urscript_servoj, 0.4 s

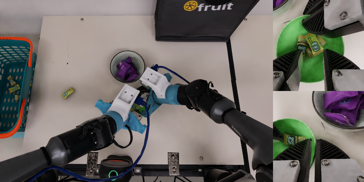R joints 22 97 -43 74 31 -95, 286 -27 194, 22 64 -74, 85 -49 -17, 7. L joints -60 92 -50 23 30 -46, 227 4 204, 39 -25 -89, -50 -87 3, 32. Camera 109 -25 847, 27 1 -96, 0 -100 -1
servoj([0.3901, 1.6935, -0.7523, 1.2988, 0.5357, -1.6631]) # right
rq_move(237) # right
servoj([-1.0546, 1.5986, -0.8680, 0.3946, 0.5295, -0.8059]) # left
rq_move(167) # left

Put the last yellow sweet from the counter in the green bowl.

rq_move(255) # right
servoj([-1.0665, 1.5935, -0.8666, 0.4395, 0.5388, -0.7217]) # left
rq_move(165) # left
